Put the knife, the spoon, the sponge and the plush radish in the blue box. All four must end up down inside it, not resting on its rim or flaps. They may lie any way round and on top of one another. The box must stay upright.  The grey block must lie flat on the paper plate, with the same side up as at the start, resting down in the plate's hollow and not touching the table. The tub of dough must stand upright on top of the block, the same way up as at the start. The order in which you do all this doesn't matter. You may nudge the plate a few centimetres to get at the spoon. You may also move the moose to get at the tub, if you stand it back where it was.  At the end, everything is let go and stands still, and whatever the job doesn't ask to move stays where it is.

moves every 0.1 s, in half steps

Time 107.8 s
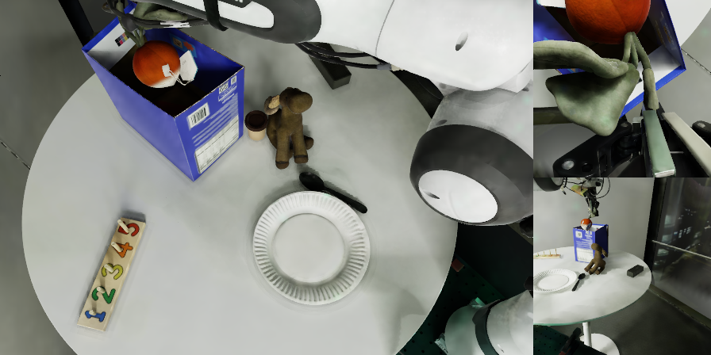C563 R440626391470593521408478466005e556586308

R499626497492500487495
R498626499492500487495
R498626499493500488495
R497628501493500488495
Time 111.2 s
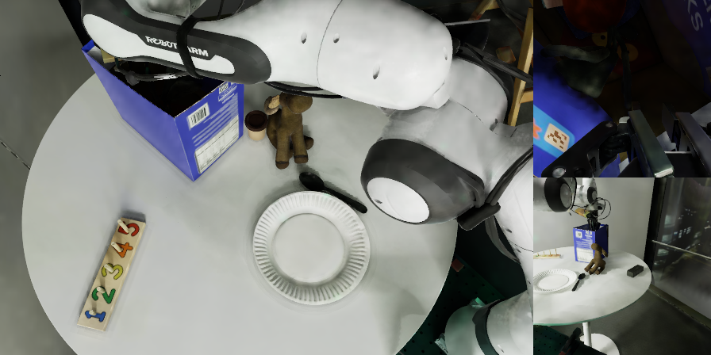C563 R438656392481597514407486467026e550599313

R531352485512498515500
R552362474511496512500
R599398450507490504500
R642426428504486498500
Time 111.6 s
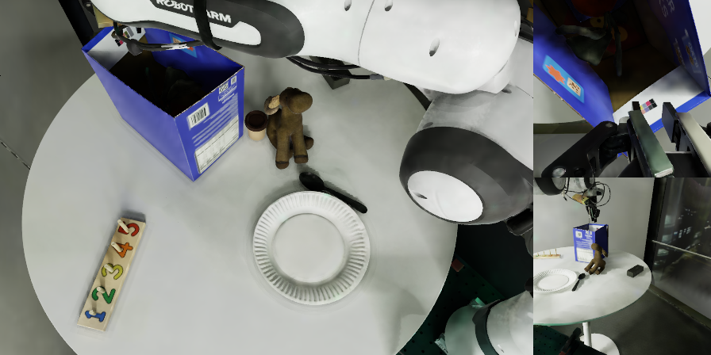C563 R443635390475595519409483463026e557586308

R678452410501484491500
R696466396499482490500
R707488387498480489500
R709504380498480489500
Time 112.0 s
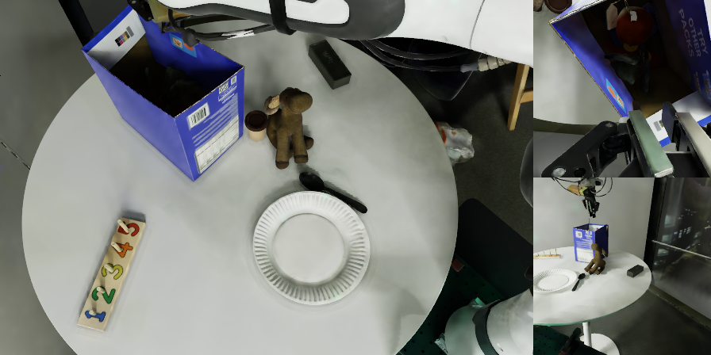C563 R465627381479596517411488456026e575568297

R707526379499478490500
R702542381500478493500
R697564384502480494500
R690580387501480496500
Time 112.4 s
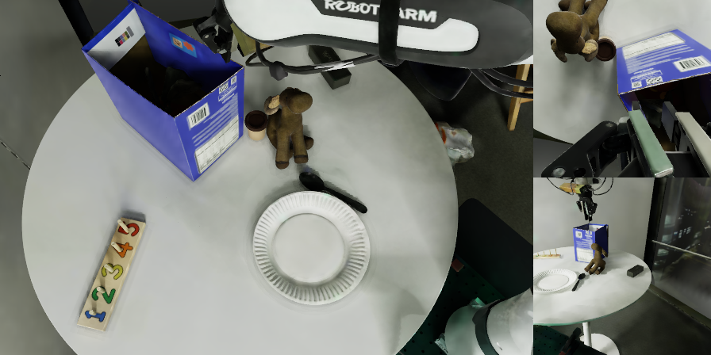C563 R491630368484598513416493447026e594559283

R682596392502480497500
R675606396502480497500
R665616400503482499500
R659620405503482499500
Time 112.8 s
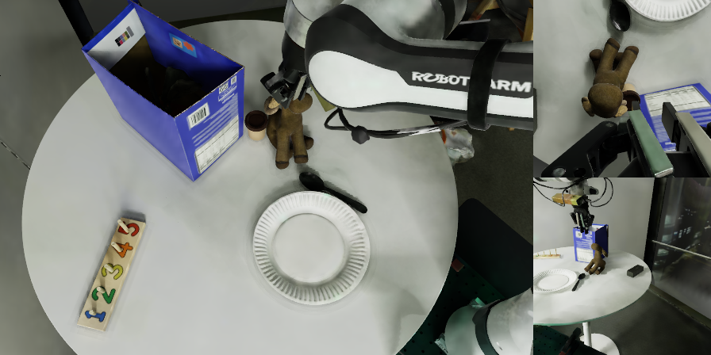C563 R511642357487599510420496440026e608556272

R654626409504482498500
R649630413506482499500
R641626420506484499500
R634620425507484500500
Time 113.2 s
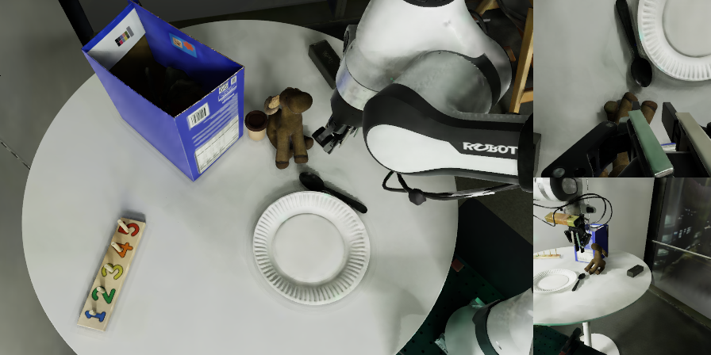C563 R533663345490599507425497434026e620558262

R619604434507486500500
R605590442509488501500
R583570454509490501500
R567554463509490501500
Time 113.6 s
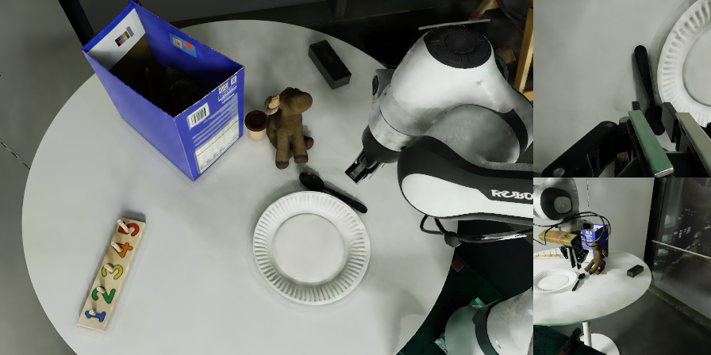C563 R546676338491599506429498430026e626560257

R545534475508494503500
R531520485508496503500
R520510491508496503500
R518508495508496503500
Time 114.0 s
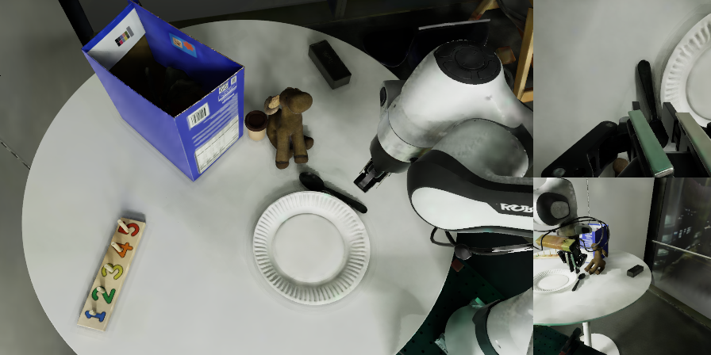C563 R549678336491599506430498429026e628560255

R515508495508498503500
R515508495508498503500
R515508495506498502500
R510504495
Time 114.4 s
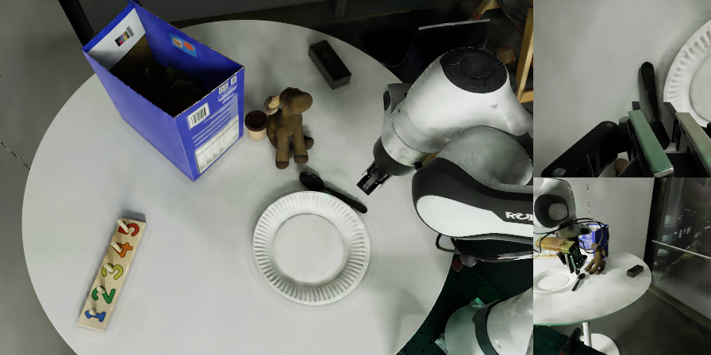C563 R550679336491599508430499428026e629561254

R507500497
hold
hold
hold
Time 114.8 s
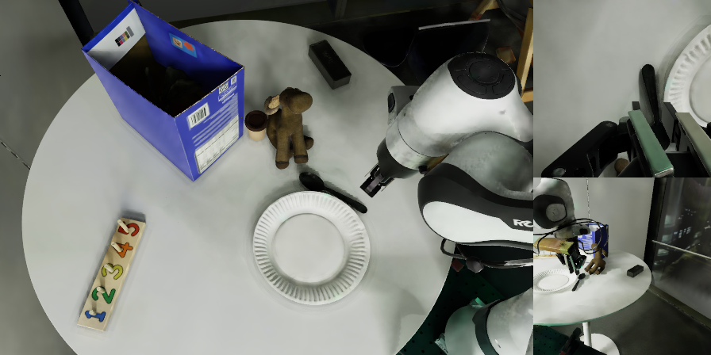C563 R551679335490599510431500428026e631562252

hold
hold
hold
hold
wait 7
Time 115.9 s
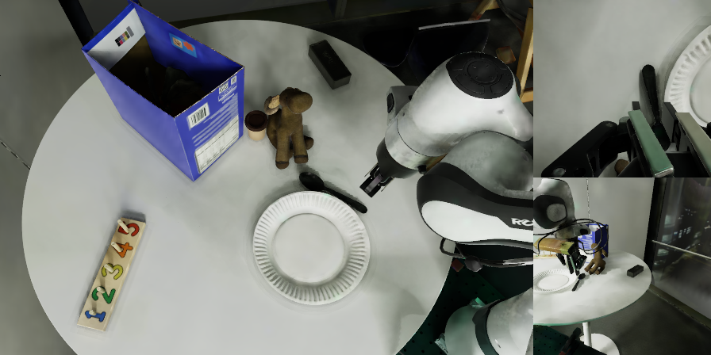C563 R551679336490599509431500428026e631562252

hold
hold
hold
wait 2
R497508501500490500500
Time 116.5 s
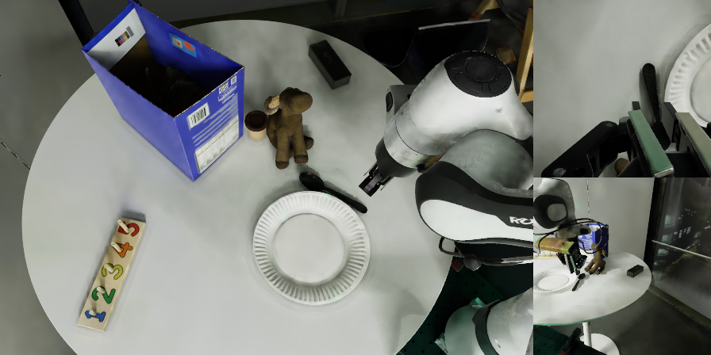C563 R550679336490599509431500428026e630562252

R493514503500478500500
R491532506499468502500
R487546508499462502500
R487560506498470503500
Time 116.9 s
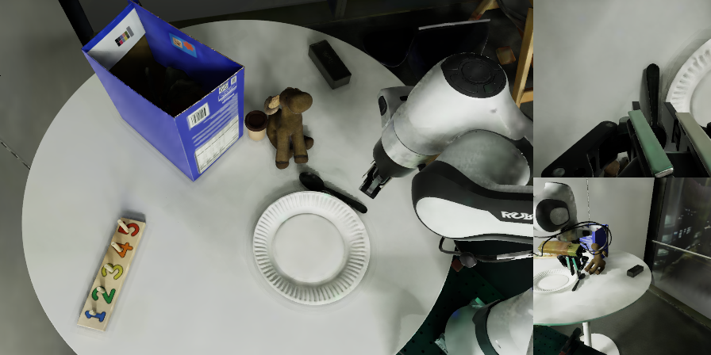C563 R550682337489599508443501418026e627560256

R486568503499480502500
R489572498499488502500
R493572496499494502500
R494566494
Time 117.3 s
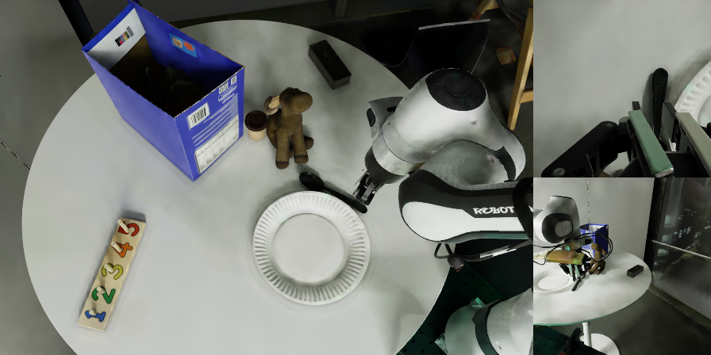C563 R548690338489599508448501415026e621558264

R496560495
R497542493
R497526493
R490512482
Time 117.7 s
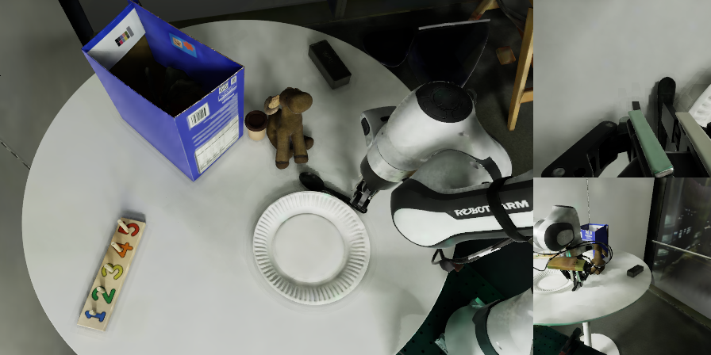C563 R548697338490599507449501414026e615557270

R485504471
R484506470
R484514470
R489520476
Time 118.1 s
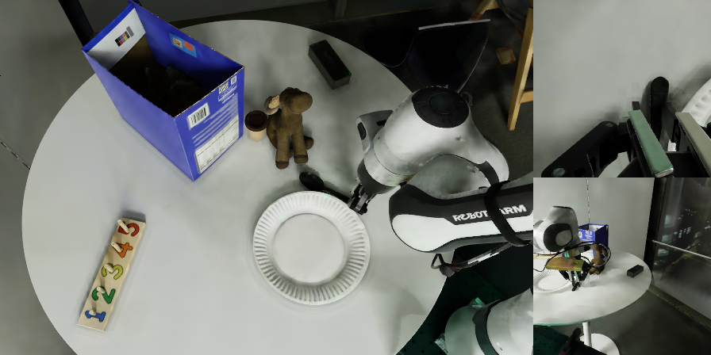C563 R547698337489599507450501413026e615557271

R493528481498504503500
R496524483498506503500
R497516486498506503500
R498514484498506503500
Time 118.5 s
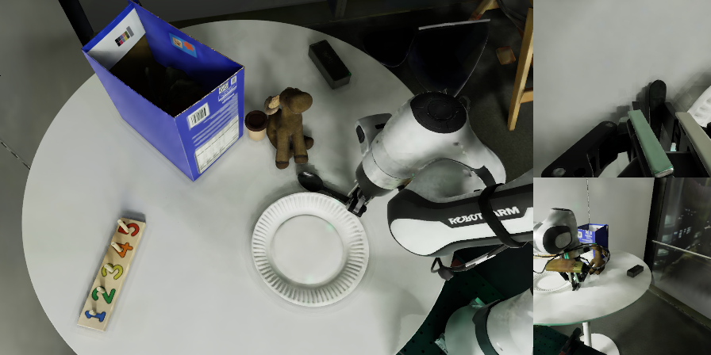C563 R546700336489599508450501413026e613556272

R499514483496504502500
R499514483496504502474
R499514483496504502474
R501514484497504501476
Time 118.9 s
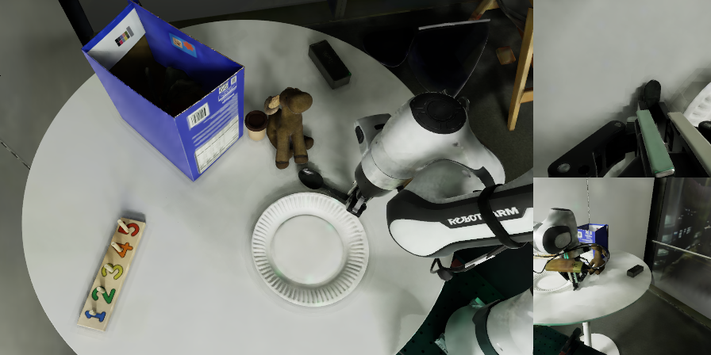C563 R545699336488599508450501413013e613556272

R504516486497506501486
R506518483496506499490
R508518481496506499491
R508518481496506499491
R508518481496506499491
R508518481496506499491
R508518481496506499491
R508518481496506499491
R508518481496506499491
R508518481496506499491
R508518481496506499491
R508518481496506499491
R508518481496506499491
R508518481496506499491
R508518481496506499491
R508518481496506499491
R508518481496506499491
R508496481496506499491
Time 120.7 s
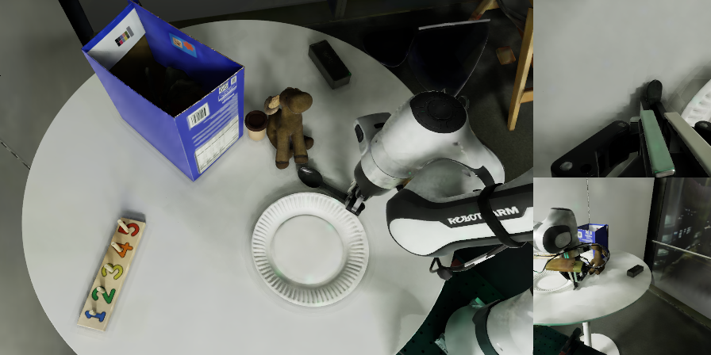C563 R545699337488599508450501413009e614556271

R508472481496506499491
R506436480496506499491
R505404482496506499493
R486368484496508502495
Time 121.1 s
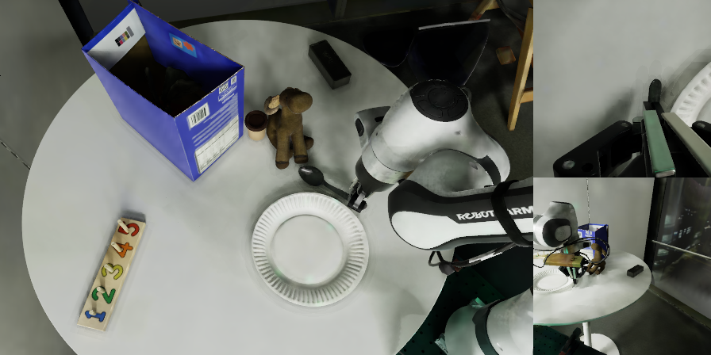C563 R545692336490599506450500413005e618557267

R473346483497512505495
R455332481497516505495
R441328474492518505495
R431330470491520503495
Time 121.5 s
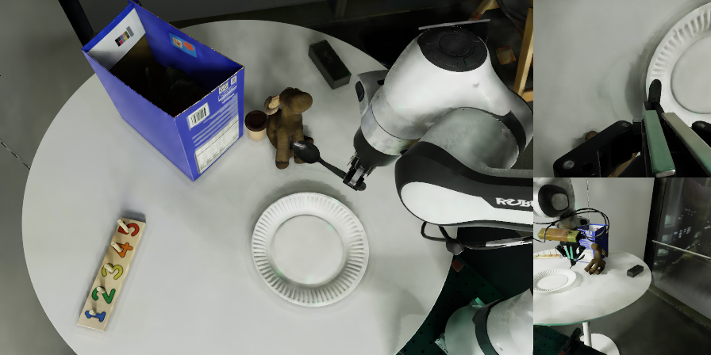C563 R539669336489599506445499416005e628560258

R424334470488520504495
R415340476486522503495
R409346482484524502495
R392360497483528501496
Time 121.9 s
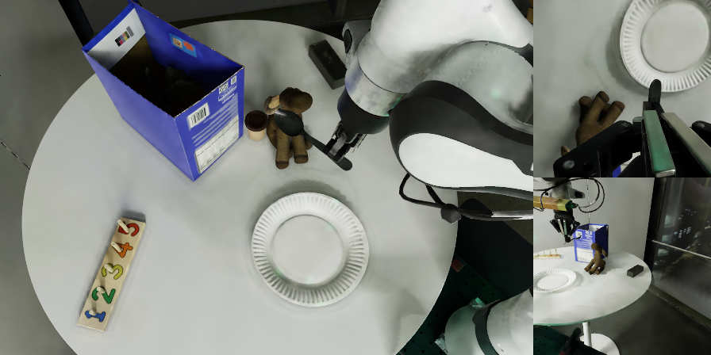C563 R528645334487599504438495422005e628560257

R377376513479532499496
R357404533475538498496
R343424551472540496496
R335450567471542493496
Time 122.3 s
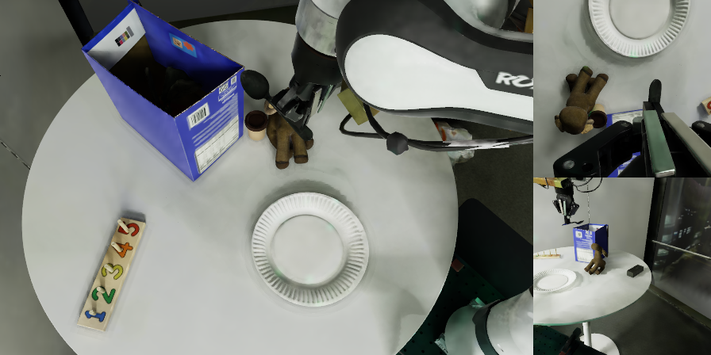C563 R510628339486599499426489434005e614557266

R330468578469544492496
R327484586469544492496
R330494590469546492496
R340502589472544491496
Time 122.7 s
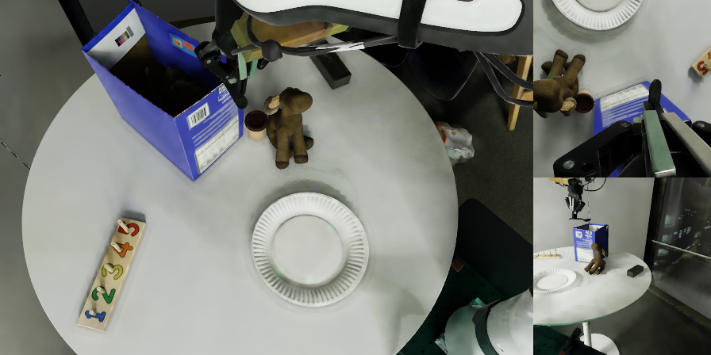C563 R487627351487599489414484452005e591560284

R351506587475540491496
R367506576478536493496
R384502565481530492496
R406498549484524495496
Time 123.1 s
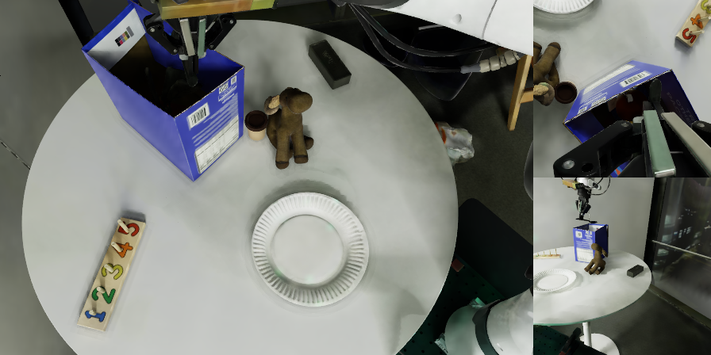C563 R470629362489598482407483468005e572570299

R424494536486520496496
R446490520489514498496
R464488508494510498496
R478486497496508499496
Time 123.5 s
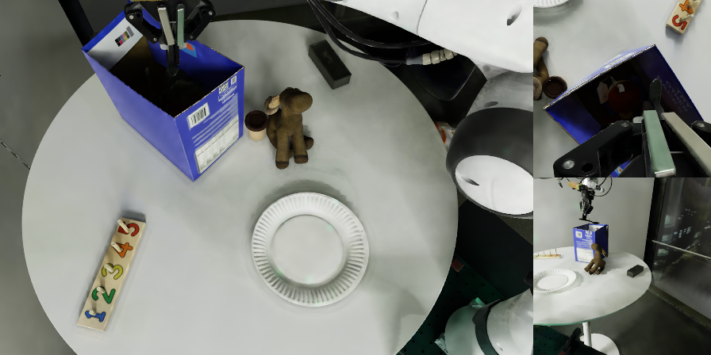C563 R464631368489597480405484474005e564579307

R487484491496506499496
R492484487496504499496
R493486486
R493490488
